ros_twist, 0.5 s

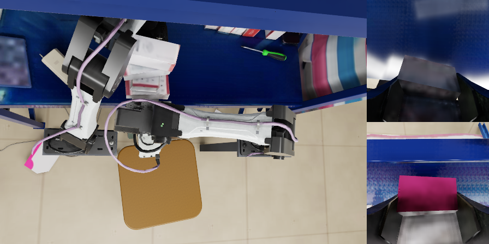R 112 126 75, 23 7 -97, -9 99 5, 71. L 297 141 75, -1 8 -100, 10 -99 -8, 72. Camera -28 197 849, 12 -23 -96, 1 -97 24

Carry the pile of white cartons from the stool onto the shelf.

right_twist: {linear: {x: 0.118, y: 0.022, z: -0.048}, angular: {x: 0.00, y: -0.03, z: 0.10}}
right_gripper: {position: 0.031}
left_twist: {linear: {x: 0.112, y: 0.037, z: -0.052}, angular: {x: 0.00, y: 0.00, z: 0.10}}
left_gripper: {position: 0.032}
